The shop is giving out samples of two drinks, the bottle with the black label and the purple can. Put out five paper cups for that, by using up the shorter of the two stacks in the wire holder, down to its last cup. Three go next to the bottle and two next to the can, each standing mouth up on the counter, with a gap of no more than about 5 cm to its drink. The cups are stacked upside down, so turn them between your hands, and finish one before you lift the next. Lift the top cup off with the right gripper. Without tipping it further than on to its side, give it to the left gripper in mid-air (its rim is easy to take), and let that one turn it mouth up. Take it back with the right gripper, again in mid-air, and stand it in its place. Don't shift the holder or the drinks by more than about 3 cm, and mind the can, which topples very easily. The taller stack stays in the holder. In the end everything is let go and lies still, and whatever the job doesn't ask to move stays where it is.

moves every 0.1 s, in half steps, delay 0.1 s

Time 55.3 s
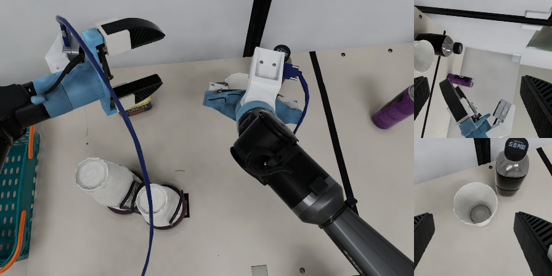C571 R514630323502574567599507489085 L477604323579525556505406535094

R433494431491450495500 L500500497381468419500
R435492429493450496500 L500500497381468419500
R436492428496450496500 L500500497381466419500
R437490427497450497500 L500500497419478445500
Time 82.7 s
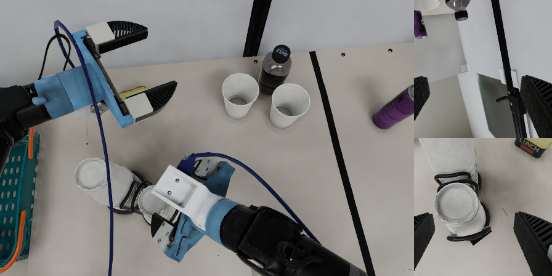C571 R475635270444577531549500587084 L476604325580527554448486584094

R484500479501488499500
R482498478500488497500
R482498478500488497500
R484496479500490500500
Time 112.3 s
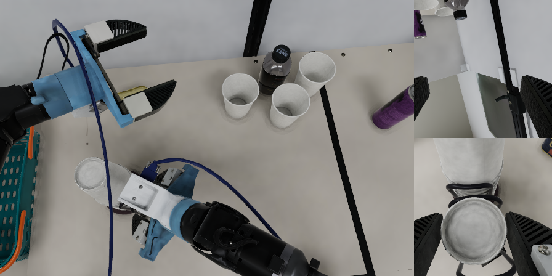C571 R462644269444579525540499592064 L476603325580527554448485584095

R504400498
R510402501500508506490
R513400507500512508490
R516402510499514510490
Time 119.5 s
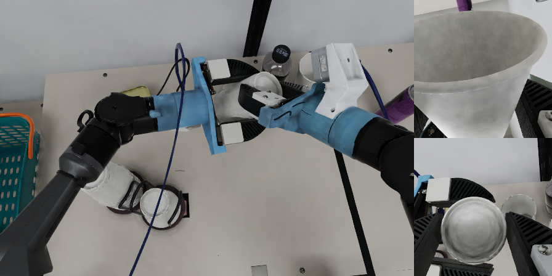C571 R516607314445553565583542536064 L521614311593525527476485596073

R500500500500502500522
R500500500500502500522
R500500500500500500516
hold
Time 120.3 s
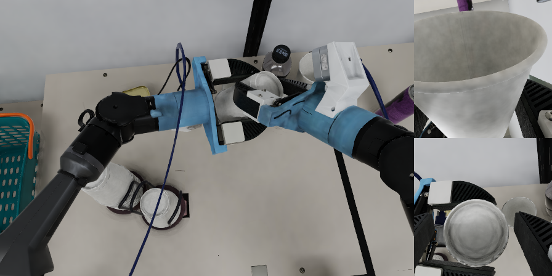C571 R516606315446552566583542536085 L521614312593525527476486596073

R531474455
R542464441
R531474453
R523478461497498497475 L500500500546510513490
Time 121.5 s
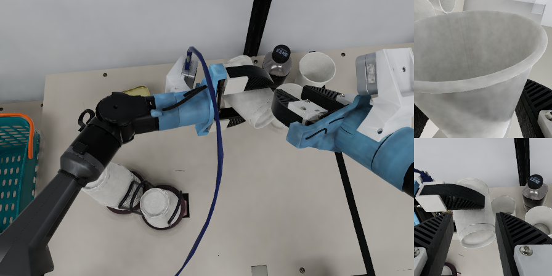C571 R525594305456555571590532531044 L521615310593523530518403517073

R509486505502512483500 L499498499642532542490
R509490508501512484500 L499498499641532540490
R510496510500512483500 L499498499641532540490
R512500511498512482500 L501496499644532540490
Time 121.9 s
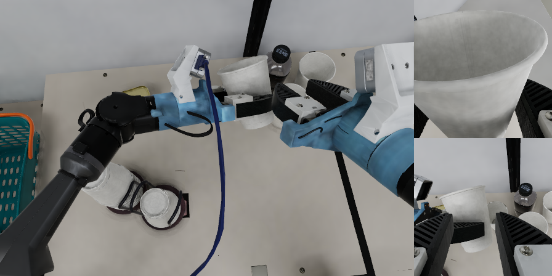C571 R525590305463554575593523528044 L521617310593521529535427442073

R510500510498512482500 L500496497644532540490
R510504510498510487500 L500496497598522527490
R509508505497508492500 L499496499553512514490
R507510504496506496500 L499496499516504504490
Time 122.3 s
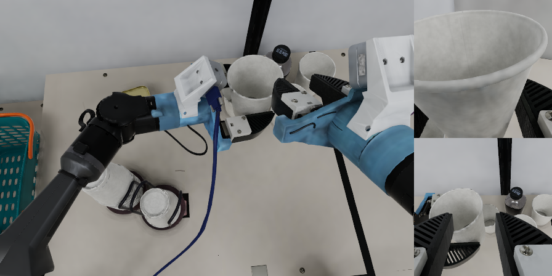C571 R526589306471556578596516524044 L521618311594521527530488405073

R504510504494504497500 L499496499
R504510504494502497500 L499496499
R504510504496502496500 L499496499
R504512504 L499494499
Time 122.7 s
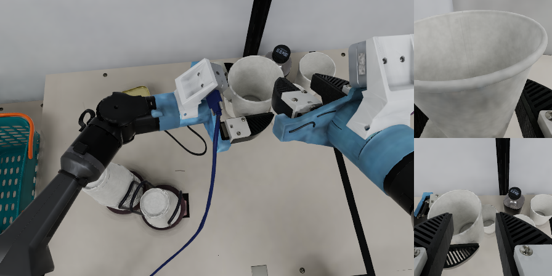C571 R526589307472556578596516524044 L521618311594521527529491405073

R503512503 L499496499
R504512504494502497500 L499496499
R504512504494502497500 L499496499
R504512504496502496500 L499496499
R503512503 L499496499
R503510503 L499496499
R506510503 L499496499
R506510503 L500496497
R506512503
R506512503
R506510503
R506510503
R506510503
R506512503
R506512503
R504510504
R504510504
R504508504
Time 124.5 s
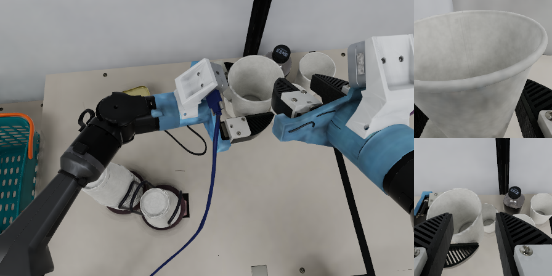C571 R526589307472556578596516524044 L521617311594521527529492405073

R503508503
R503508503
R506508503
R503508503
R503508503
R498524520491502497500
R490542537484500496500
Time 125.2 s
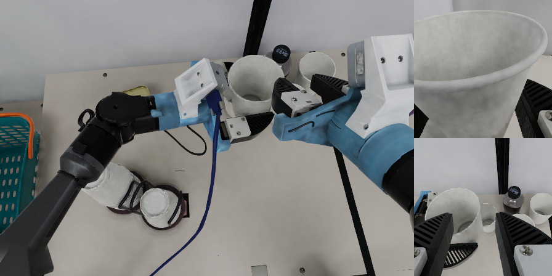C571 R526590307472557577596515523044 L521617311594520527529492405073

R483556550480498495500
R482562554480498495500
R486556547480496495500
R488548541480498495500
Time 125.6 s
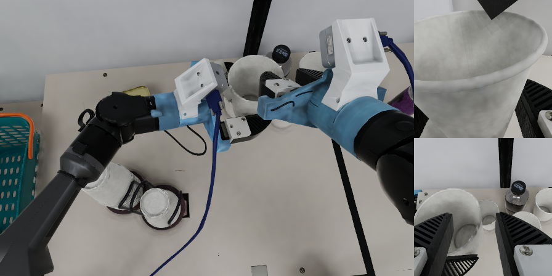C571 R523598314472564572596516523044 L521617311594520527529492405073

R492534528487498496500
R496526518491498497500
R502516510494500497460
R503508506497500497460
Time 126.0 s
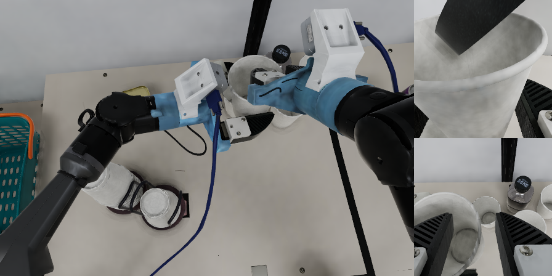C571 R521603319473569567596516523037 L521617310594520527529492405073

R503504503499500499469
R501504501497500500488
R500504500497502500494
R497504500499502501494
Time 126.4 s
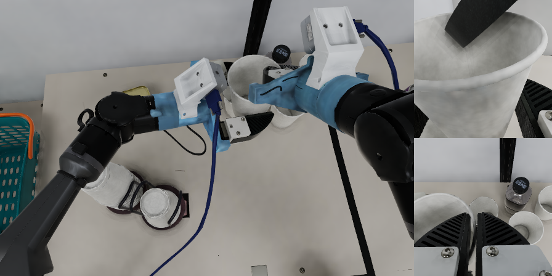C571 R522603320473569567596514524007 L520617311594520527529492405073

R499504501499502501494
R500504500 L500502500500500500523
R500504500 L500502500500500500523
R500504500 L500502500500500500516
R499504501
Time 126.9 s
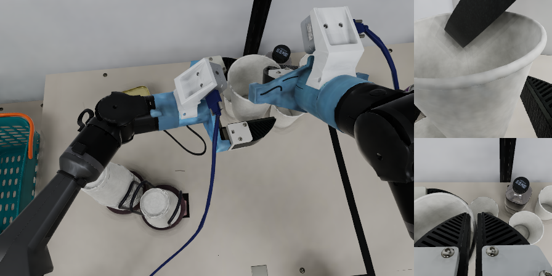C571 R522603320473569567596514523006 L520617311594520527529492405093

R500504500
R500504500
R500504500
R500504500 L472494492
R499504501 L443488484
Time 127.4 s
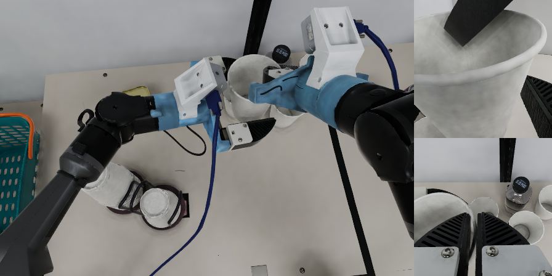C571 R522603320473569567596515523006 L520618310594521527529492405094

R500504500 L430482480
R527516495497508500494 L420476488
R555530492497516500494 L418476491501496499500
R573536490500524500494 L418478491
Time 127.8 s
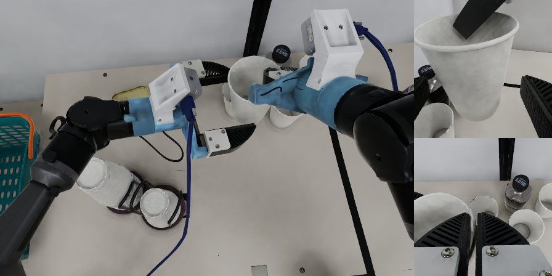C571 R523605319474570567597515521006 L510615307594521527529492405094

R585532489503526500494 L420480506500490500500
R587528489503528500494 L421480522500486500500
R587526489503526500494 L423484532499482501500
R587528489504528498494 L425486541499478501500
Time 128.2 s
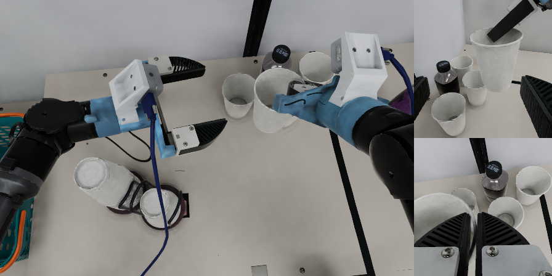C571 R536612317483571569598516507006 L497611308593520532534493406094

R587528489504528498494 L426488548496476502500
R587528489504526498494 L431488553496474502500
R587528489503526500494 L428486558497472503500
R589530488503526497494 L425482564500470503500
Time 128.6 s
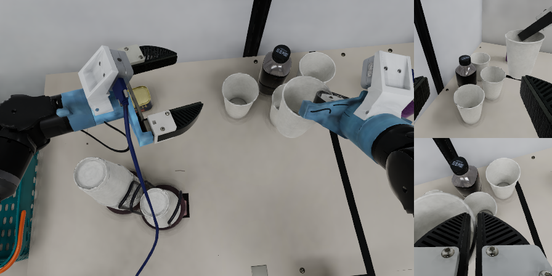C571 R550618315494571571598516492006 L487609314589521541544491411094

R585530487503526497494 L425478564500470503500
R585530487501526499494 L445484547501478501500
R587530487503526500494 L467492529500486500500
R586530488504526498494 L483498517500492500500
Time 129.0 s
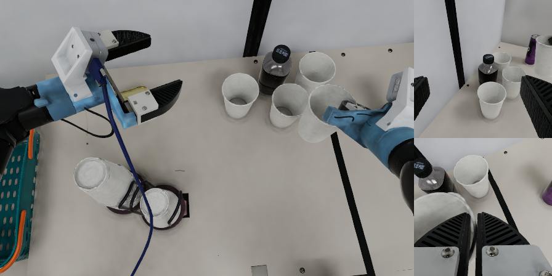C571 R564624313505571570596516478006 L478606321583521551554492416094

R583530488504526498494 L489498512
R582530487501524499494 L489498512
R585530487501524499494 L489498512
R585534487503524497494 L490498510
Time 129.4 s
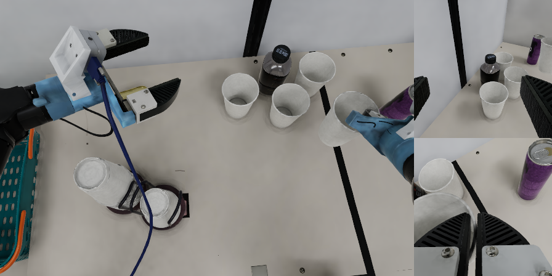C571 R578630311515570569592516464006 L477606322583521552555492417094

R579538487503522497494 L490498510
R575538488501520499494 L489498512
R554528493500514497494 L490498510
R544526495499510499494 L490498510
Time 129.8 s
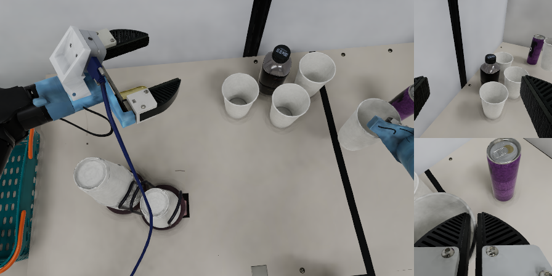C571 R591635308524569568587516453006 L477606322583521552555492417094

R538526495499508499494 L489498512
R539526493499506499494 L490498510
R532524495499506499494 L490498510
R528520496 L489498512
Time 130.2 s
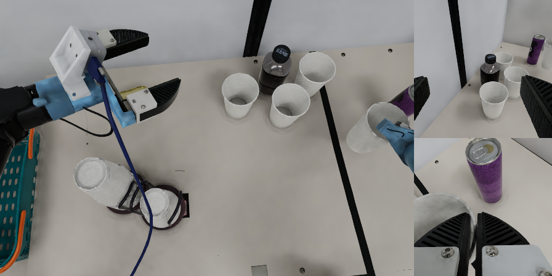C571 R597639307528569566584516448006 L477606322583521552555492417094

R524516498499504499494 L490498510
R521516498 L490498510
R518516498499504499494 L489498512
R520516497 L490498510
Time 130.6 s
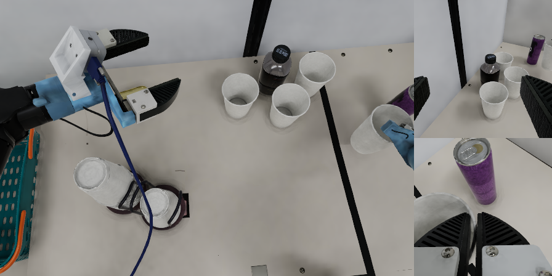C571 R601641307529569566583516446006 L477606322583521552555492417094

R518514495 L490498510
R514510497 L490498510
R507508498 L490498510
R506506500 L490498510
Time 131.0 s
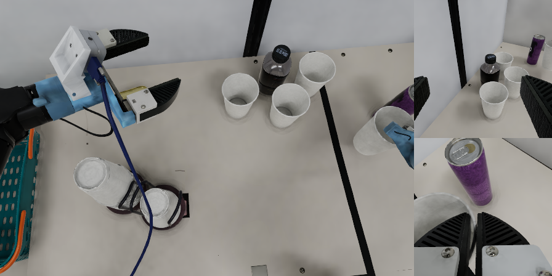C571 R603642307530569566582516445006 L477606322583521552555492417094

R504506498 L490498510
R504506498 L492498509
R504506498 L494500506
R504506498 L497500503
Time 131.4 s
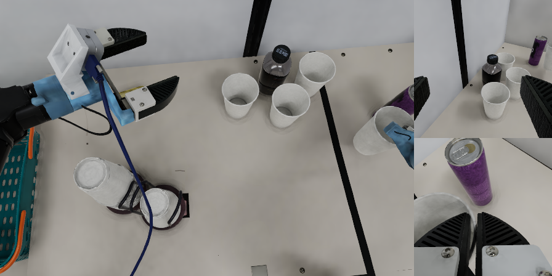C571 R603642307530569566582516445006 L477606322582521553556492417094

R504506498 L499500504
R504506498 L499500504
R504506498
R504504498
R503504500
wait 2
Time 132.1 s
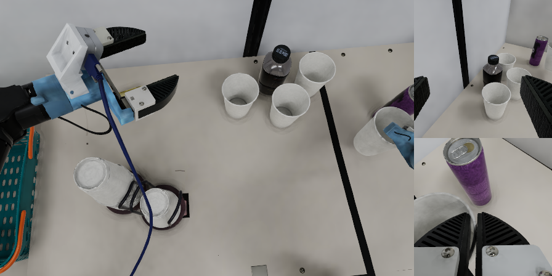C571 R603643307530569565582516445006 L476606323582521554556492418094

L499504501
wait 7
R510526510
R519554518
R520566522500502500494
R519560521
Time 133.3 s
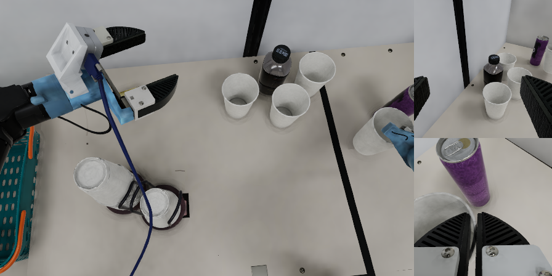C571 R605648308530570565582515445006 L476606323582521554556492418094

R516548518
R513532515
R507522510
R504510504500500500522
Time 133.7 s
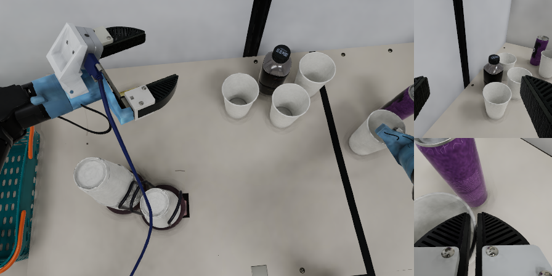C571 R607656311531570565582515445006 L476606323582521554556492418094

R501504501500500500522
R500502500500500500517
hold
hold
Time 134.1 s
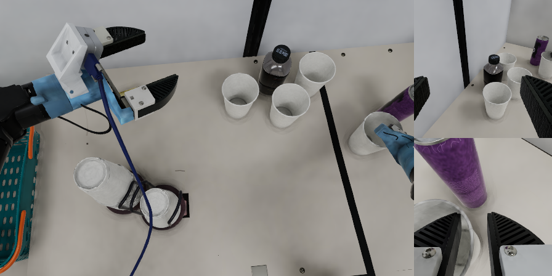C571 R608657312531570565582515445027 L476606323582521554556492418094

hold
hold
R493474487 L501500499474494484500
R485448475 L501500499448486467500
R479426467 L500500500428480454500
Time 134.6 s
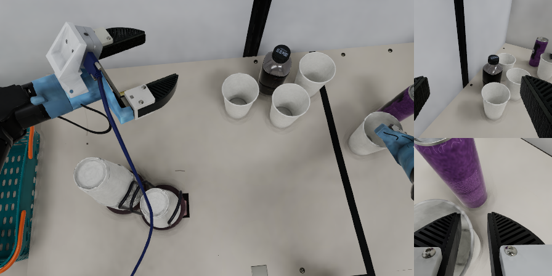C571 R607656311531570565582515445027 L476606323581521554557485419094

R487436476 L500500500445486465500
R467444482501492499540 L500498500445484462500
R446450484499482499540 L500496500438482458500
R430448483497476497540 L500496500428480451500
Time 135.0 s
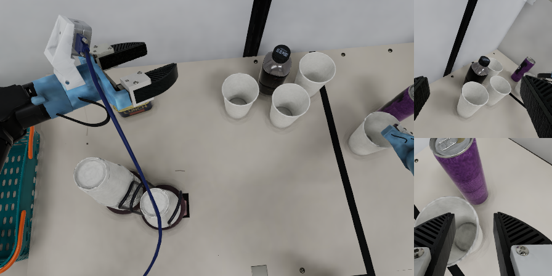C571 R604647307530570565583515446049 L477606323581522555557448437094

R416460489497470497527 L501496499419478445500
R409472497497468497515 L501496499417476443500
R412482499499468499505 L501496501421478447500
R411486498499468499500 L500496500419478445500
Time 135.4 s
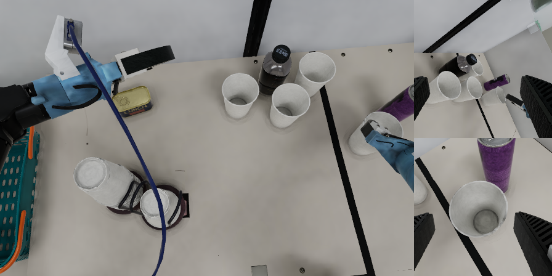C571 R591642306520571568590513459085 L477605323580523556542413476094

R408490495497466497500 L501496499418478444500
R412494494497468497500 L500494500424478447500
R412496488496466496500 L500494500422478445500
R411496487496466496500 L500494500419478445500
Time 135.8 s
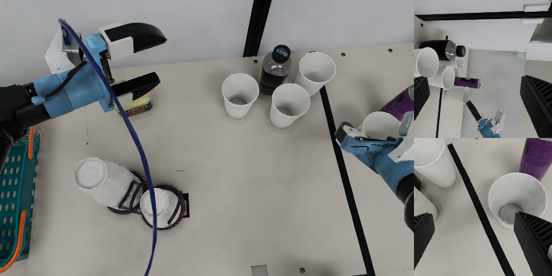C571 R576641306509571570596512476085 L477604323579525556514404522094

R412494485496468496500 L501496499421478447500
R412494482497468497500 L501496499419478445500
R412494480497468497500 L501496499419478445500
R417494479497468497500 L501496499424478447500
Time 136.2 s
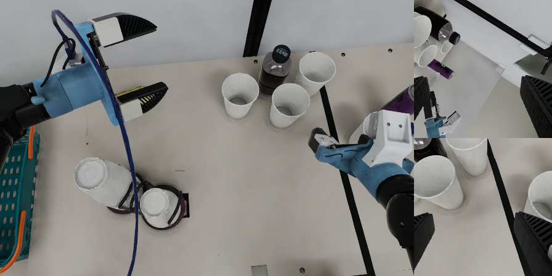C571 R561640305497572570599510494085 L476604324579526556482423561094

R416494478496468496500 L501496499421478447500
R415494477497468494500 L501496499419478445500
R416490475498468496500 L503494497422478445500
R417484477500470497500 L501494499447484463500
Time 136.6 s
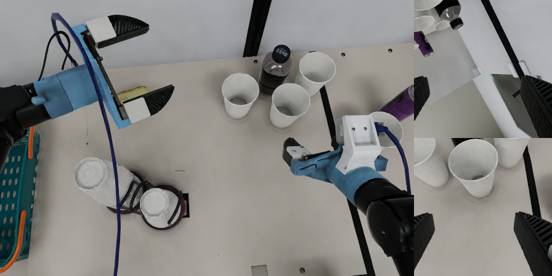C571 R546641301485574566599508513085 L476604325579527555455465582094

R416482475500468497500 L501494499474492481500
R420482474501470496500 L503492497493498493500
R420484471501470496500 L503492497
R419486469500470497500 L503492497
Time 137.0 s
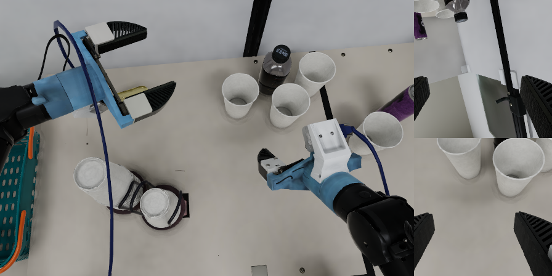C571 R532640297475574562595507531085 L476604325580527554448485584094

R421488469500470497500 L503492497
R423490468500470497500 L503492497
R421492467498468496500 L503492497
R424492466500470494500 L503492497
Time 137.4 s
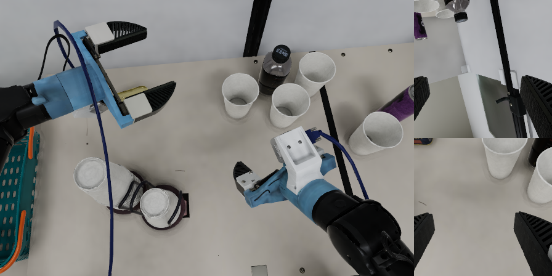C571 R518639291465574557588505547085 L476604325580527554448485584094

R424492464500470494500 L503492497
R423492459500468494500 L503492497
R428494462498470496500 L503492497
R428494459500470494500 L503492497
